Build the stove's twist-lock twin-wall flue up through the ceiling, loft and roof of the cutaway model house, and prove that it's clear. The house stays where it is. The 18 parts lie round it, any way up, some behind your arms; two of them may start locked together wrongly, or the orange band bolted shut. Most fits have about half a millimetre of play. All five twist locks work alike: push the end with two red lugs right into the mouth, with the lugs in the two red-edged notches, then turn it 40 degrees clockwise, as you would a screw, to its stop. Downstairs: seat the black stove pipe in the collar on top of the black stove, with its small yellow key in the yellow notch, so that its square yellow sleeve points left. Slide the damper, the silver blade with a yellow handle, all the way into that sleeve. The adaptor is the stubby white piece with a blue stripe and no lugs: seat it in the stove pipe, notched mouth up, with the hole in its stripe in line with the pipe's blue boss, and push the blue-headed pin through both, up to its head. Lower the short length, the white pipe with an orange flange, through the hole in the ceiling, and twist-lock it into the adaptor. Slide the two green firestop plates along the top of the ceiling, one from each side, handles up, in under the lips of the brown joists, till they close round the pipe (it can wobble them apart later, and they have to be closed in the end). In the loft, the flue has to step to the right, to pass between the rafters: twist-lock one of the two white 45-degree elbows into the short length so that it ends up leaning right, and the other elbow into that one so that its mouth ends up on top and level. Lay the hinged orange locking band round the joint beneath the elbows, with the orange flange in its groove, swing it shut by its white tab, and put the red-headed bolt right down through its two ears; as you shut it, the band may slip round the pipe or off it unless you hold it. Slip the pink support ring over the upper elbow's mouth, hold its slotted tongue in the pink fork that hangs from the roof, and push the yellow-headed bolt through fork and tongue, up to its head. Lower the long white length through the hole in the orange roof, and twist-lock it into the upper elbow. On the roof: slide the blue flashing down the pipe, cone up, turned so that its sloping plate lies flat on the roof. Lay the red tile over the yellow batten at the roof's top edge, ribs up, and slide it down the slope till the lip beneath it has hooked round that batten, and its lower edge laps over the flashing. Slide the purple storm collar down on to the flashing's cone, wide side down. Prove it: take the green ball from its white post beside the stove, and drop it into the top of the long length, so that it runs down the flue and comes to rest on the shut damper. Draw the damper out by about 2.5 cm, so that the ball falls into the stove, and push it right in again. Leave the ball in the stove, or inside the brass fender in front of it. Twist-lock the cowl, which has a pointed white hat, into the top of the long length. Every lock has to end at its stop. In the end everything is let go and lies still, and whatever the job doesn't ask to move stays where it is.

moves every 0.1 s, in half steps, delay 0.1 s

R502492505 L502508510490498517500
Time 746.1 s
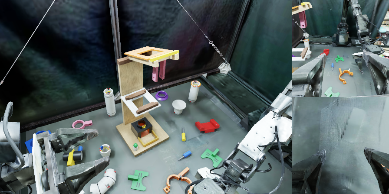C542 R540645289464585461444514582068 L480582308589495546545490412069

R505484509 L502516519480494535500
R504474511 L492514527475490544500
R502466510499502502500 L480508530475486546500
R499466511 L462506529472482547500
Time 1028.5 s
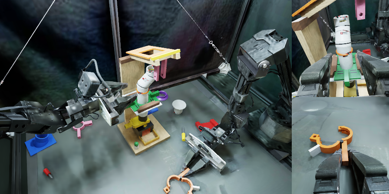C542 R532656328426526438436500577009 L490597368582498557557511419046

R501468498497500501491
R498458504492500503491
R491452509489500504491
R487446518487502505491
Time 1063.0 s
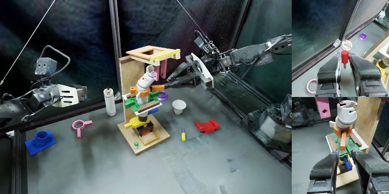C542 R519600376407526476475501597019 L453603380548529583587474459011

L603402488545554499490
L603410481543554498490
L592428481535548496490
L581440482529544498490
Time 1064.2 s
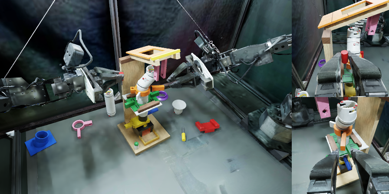C542 R519600376407526476475501597019 L484587373587505549549495413011

L520478505510510498490
L520478505510510498490
L520480505508510497490
L520480505508512497490
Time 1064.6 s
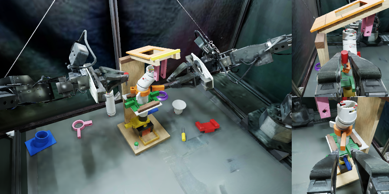C542 R519600376407526476475501597019 L488587373590504543544497410011

L520480505509512495490
L519480502509512495490
L511488505508506497490
L506492507506502496490
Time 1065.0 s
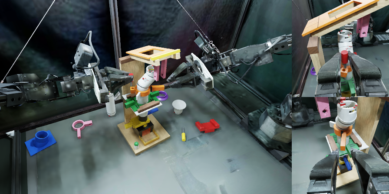C542 R519600376407526476475501597019 L491588372593503537537499407011

L500496509506500496490
L498498508506500496490
L497494507
L497490505
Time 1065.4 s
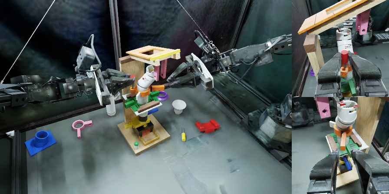C542 R519600376407526476475502597019 L492590372593502536536500407011

L496486505
L496486505
L495486506
L495486506
L496488505
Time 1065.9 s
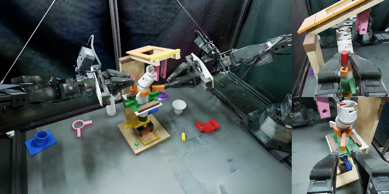C542 R519600376407526476475502597019 L492590372593502536536500407011

L498490504
L498492504
L498490504
L496492505
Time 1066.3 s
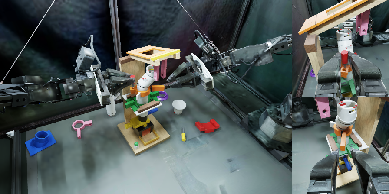C542 R519600376407526476475501597019 L492589372593501536536500407011

L497492501
L497494503
L499496502
hold
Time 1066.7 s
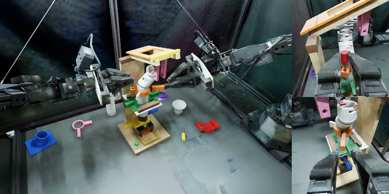C542 R519600376407526476476501597019 L491589373593501537537501407011

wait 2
L501502498
L501502498501500503490
L499504497
L501508498500500504490
L501508498
L501506498
L501504498
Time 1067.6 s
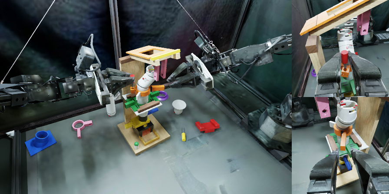C542 R519600376407526476476501597019 L491589373593502537537502407011

hold
hold
L501504498
hold
hold
hold
L499504497
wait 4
L500502500
L501504498
L500506500
L500506500
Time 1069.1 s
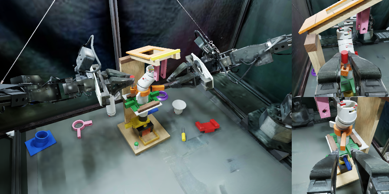C542 R519600376407526476475501597019 L491590372593503537537502407011

L500508500
L502512501
L501518503
L501522503
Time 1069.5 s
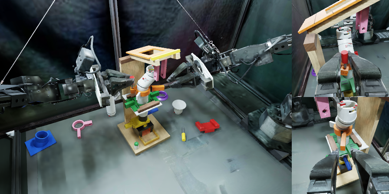C542 R519600376407526476475501597019 L491590372593502537537503407011

L502524501
L501526503
L500528504
L499528502
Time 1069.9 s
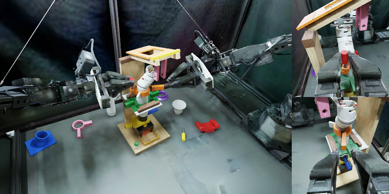C542 R519600376407526476475501597019 L491592372593502537536504407011

L498522504
L498516504
L499514506
L498512504
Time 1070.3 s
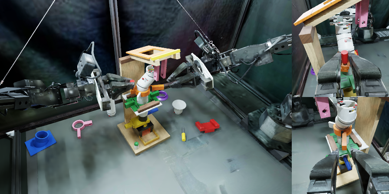C542 R519600376407526476475501597019 L491594372593502536536503407011

L497510505
L498510504
L499506502
hold
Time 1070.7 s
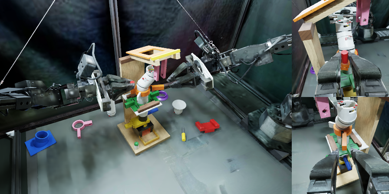C542 R519600376407526476475501597019 L491595372593502537537502407011

hold
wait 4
L500498500500498500514
L499500502499498502512
L499500502499500502509
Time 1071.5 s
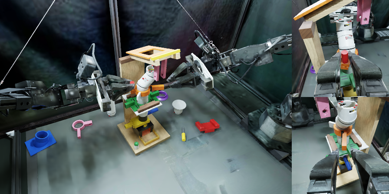C542 R519600376407526476475502597019 L491596373593503537537502407021

hold
L501496498
L500494500
L500494500
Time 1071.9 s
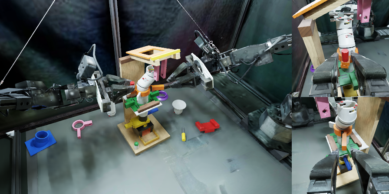C542 R519600376407526476475502597019 L491596372593504537537502407022

L500494500
L500494500
L500494500
L499494502
L500494500
L502496501
hold
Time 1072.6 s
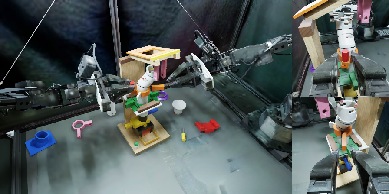C542 R519600376407526476475502597019 L491596373593504537537502407022

hold
hold
hold
R511476514499500506500 L484498491501500498514
R524456529499498513500 L465498484501500498514
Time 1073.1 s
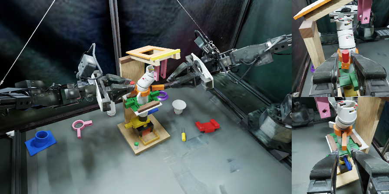C542 R519599377406525476475501597019 L491595372593503537537502407027

R531448534497500516500 L445500477499498497509
R531456532498498514500 L436506473497496497500
R528466520498498510500 L461508484495486487500
R527472517498498508500 L488512497492478479500
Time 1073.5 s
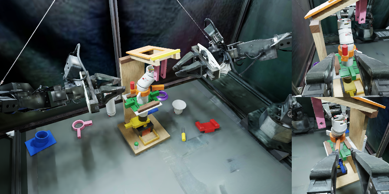C542 R524590383405516475475500597019 L481593370591499540540501409035

R516484508 L503518508490470478500
R507496503 L504522511488468479500
R503504497 L494534517486464483500
R501506498 L488544521484462486500
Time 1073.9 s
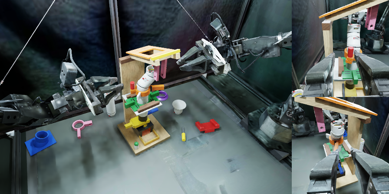C542 R526588384404514475474498597019 L480593372581488558557491418035

R501506498 L481558522482460492500
R501504498 L475566521479460493500
L465578519477456498500
L458588516475452502500
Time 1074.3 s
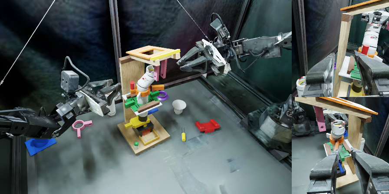C542 R527588384404514475474499597019 L475599377562488577575480437035

L445602510471448506500
L440614501467446509500
L433620489466448513500
L429624476462450516500
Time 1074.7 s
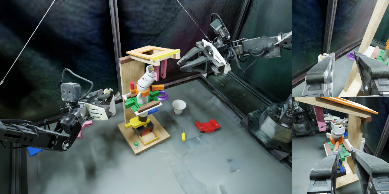C542 R527588384404514475474500597019 L465613380533502594591475468035

L427626462460452521500
L426628451459454523500
L428624436456456524500
L426620426456458524500
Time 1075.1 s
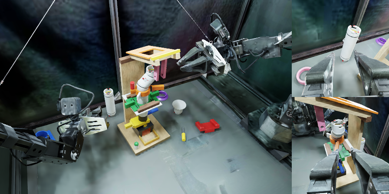C542 R527588384404514475474500597019 L452631374502525597598481502035

L435604426461466524500
L443592428464472521500
L454574437469478519500
L461562442473484516500
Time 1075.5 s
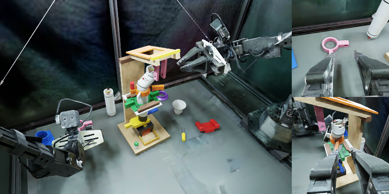C542 R527588384404514475474500597019 L443644364480542588596492525035

L475544458481492513500
L486530474489500510500
L492522483492504507500
L493520486494504508500
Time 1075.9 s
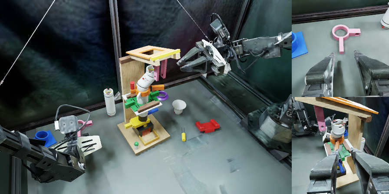C542 R527588384404514474474500597019 L440647361475547585595496530035

L492518488494504508500
L495516487494504508500
L496512489495504506500
L500508496
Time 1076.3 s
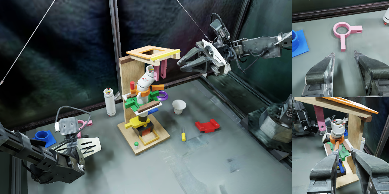C542 R527588384404514474474500597019 L440649360475548584596499529035

L499506497
hold
hold
hold
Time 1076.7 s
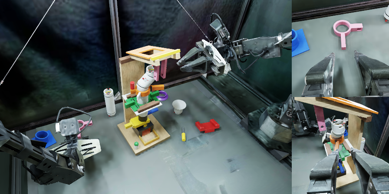C542 R527588384404514474474500597019 L440650359475549584596500529035

hold
L495508515
L491516529
L485518533
L489514534
L494508528
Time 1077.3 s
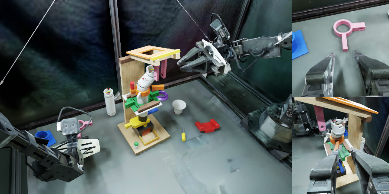C542 R527588384404514474474500597019 L438653363475549583596502527035

L495506524
L496504522
L496504522
L496504522504496495500
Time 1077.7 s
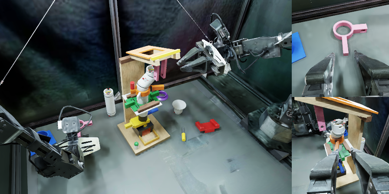C542 R527588384404514474474500597019 L437654366476549584596502527035

L494508522
L494508517
L493506510
L496506505
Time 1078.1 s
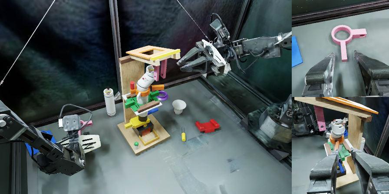C542 R527588384404514474474500597019 L438654368476547585596501527035

L494506504
L492506503
L494506504
L493506501
L493506501
L493506501
L495504502
L495506502
L495506502
L494506499
L496506500
L496506500
L495504502
L496506500
L494506499496498498465
L496506500496498498465
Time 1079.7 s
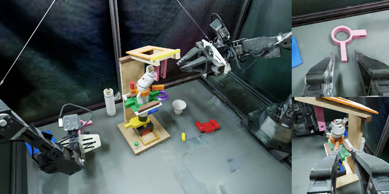C542 R527588384404514474474500597019 L438654369476547585596500527023

L492506498498496499478
L490504498498496499493
L490504498497496501493
L492504498497496501493
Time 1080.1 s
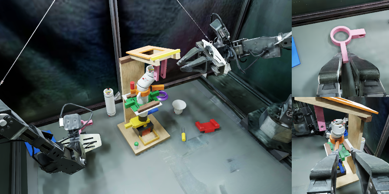C542 R527588384404514474474500597019 L438654369476547585596500527008

L492504498
L492504498
L492504498
L492504498
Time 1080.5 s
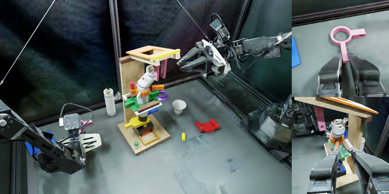C542 R527588384404514474474500597019 L438654369476547585596500528008

L492504498
L492504498
L492504498
L492504498
L492504498
L494504499
L492504498
L494504499
L494504499
L494504499
L494496499
L496490498500500500493
L496486498
L498478499
L500474500
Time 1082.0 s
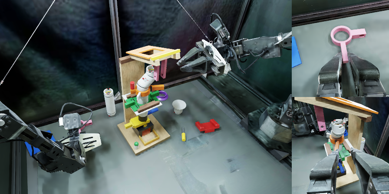C542 R527588384404514474474500597019 L437654369475549584596500528008

L503468503
L509468509501504494493
L510470511497506488493
L511470514494508484493
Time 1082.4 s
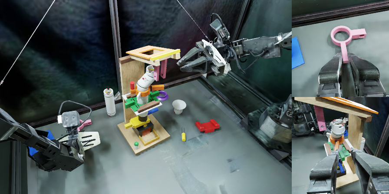C542 R527588384404514474474500597019 L437652369477552582596499528008

L511466514494510484493
L513464515496512485493
L515462516496512485493
L516458514496514485493
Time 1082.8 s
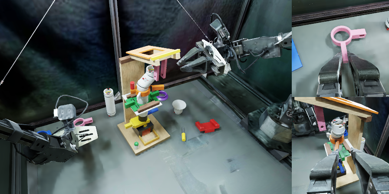C542 R527588384404514474474500597019 L438650370486560579597492524008

L514456513499514484493
L514446513499516482493
L515442511497520483493
L516428508498526481493
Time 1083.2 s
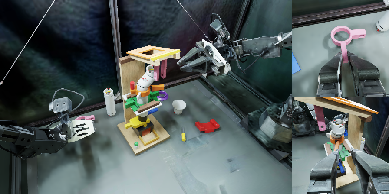C542 R527588384404514474474500597019 L439645370499565576597483516008

L518418504498530479493
L525394498501540478493
L528376491503548479493
L537360486508558484493
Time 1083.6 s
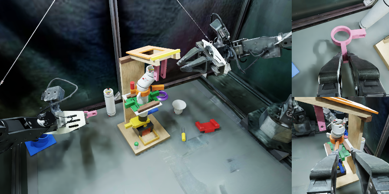C542 R527588384404514474474500597019 L442633368523567570596471497008

L543352482511562485493
L552354482516564490493
L558356485519564491493
L570362492523564493493
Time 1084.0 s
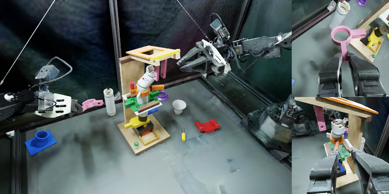C542 R527588384404514474474500597019 L450612364553562558585465460008

L576368498526562492493
L572386502524552491493
L565406508521542492493
L551426508516530494493
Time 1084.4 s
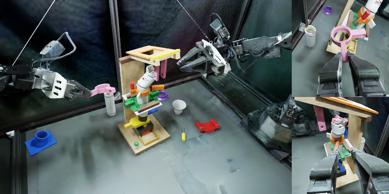C542 R527588384404514474474500597019 L461595364572554544566468432008

L544442505513524495493
L536450503513520495493
L530454503513518495493
L527456504513514495493
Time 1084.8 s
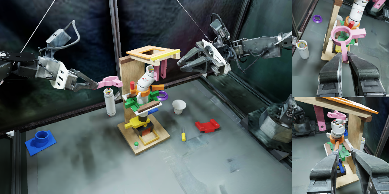C542 R527588384404514474474500597019 L466589364577551538557470424008

L526458501511514496493
L526460501511512496493
L524462500511512496493
L524462500511512496493
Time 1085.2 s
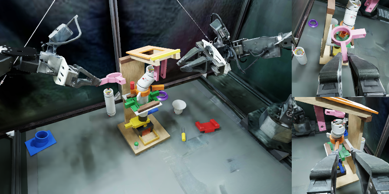C542 R527588384404514474474500597019 L469586364580549534552471420008

L525462498511512496493
L527460499513514495493
L527460499513514495493
L521464498511510496493
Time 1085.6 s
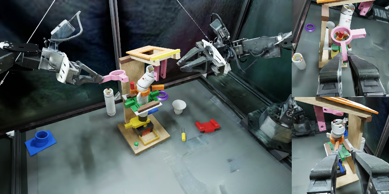C542 R527588384404514474474500597019 L471584364583547531547474416008

L515470500508506497493
L513472501506502496493
L511476501506502496493
L511476501506502496493
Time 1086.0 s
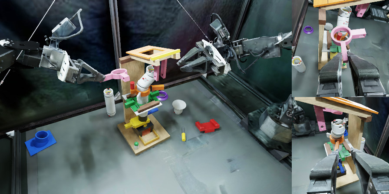C542 R527588384404514474474500597019 L471583364583547530545474415008

L511476501506502496493
L509480500505502498493
L507486499
L502492501
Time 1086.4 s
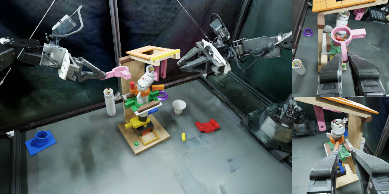C542 R527588384404514474474500597019 L473581364584545530544475414008

L501494498
L500494500
L501496498
hold
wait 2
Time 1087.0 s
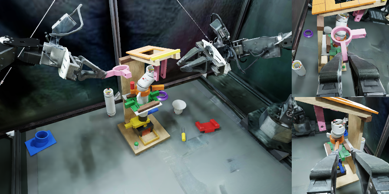C542 R527588384404514474474500597019 L473580364584545530544475414008

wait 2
L516500509
L533500520501498503493
L539504525
L539510525
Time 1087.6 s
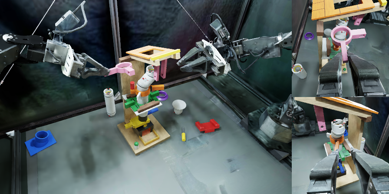C542 R527588384404514474474500597019 L477578366584545531544477413008

L534512527
L534510527
L535510525
L534510527
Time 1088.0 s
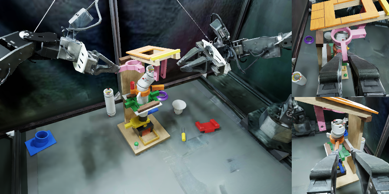C542 R527588384404514474474500597019 L483579369584545531544477413008

L522508519
L518510517
L518510517
L521510516
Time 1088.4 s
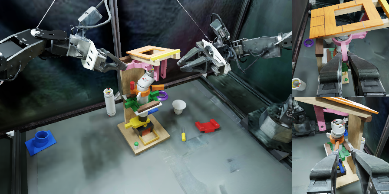C542 R527588384404514474474500597019 L487579372584545531544477413008

L515508511
L512508512
L511506514
L513510515
